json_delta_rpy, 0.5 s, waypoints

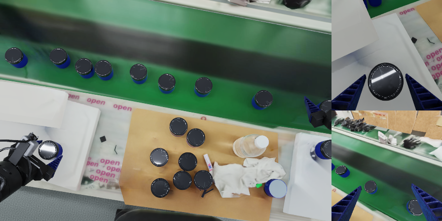R 444 -416 236, 76 32 -56, 38 -93 -1, 103. L 234 355 81, 56 -32 -76, -50 -87 0, 80. Camera 192 -9 1023, 21 2 -98, 9 -100 0

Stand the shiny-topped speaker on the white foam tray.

{"left": {"position": {"x": -4.5, "y": -18.7, "z": 62.4}, "rotation": {"roll": 0.5, "pitch": 0.6, "yaw": -5.4}, "grip": 0.79}}
